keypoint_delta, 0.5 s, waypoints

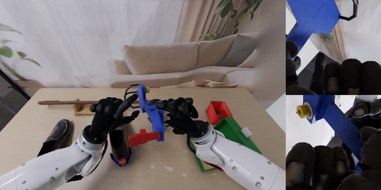R 21 299 222, -100 9 -3, 9 88 -47, 25, tips -10 -130 202, 8 -164 201, -4 -124 119, -5 -129 104, 21 -117 96. L -28 304 257, 91 14 39, -2 -92 38, 45, tips -27 131 205, -3 179 198, -4 128 108, 4 136 94, 15 128 80. Camera 622, -1 72 70, 100 1 0

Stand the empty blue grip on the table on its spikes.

R500493501502518490497474514t500499500i500499500m500500500r500500500l500500500 L500500500500496502500504498t501501500l500500500
